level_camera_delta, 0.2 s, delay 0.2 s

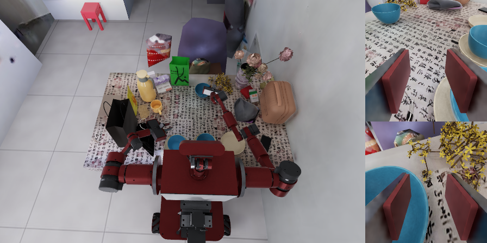R 230 1281 976, 8 57 82, 96 17 -22, 33. L -117 1211 583, 78 44 45, 51 -1 -86, 33. Camera 1375, -1 89 46, 100 2 0

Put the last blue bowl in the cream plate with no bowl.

R496521502500500500501 L502503498499500500501
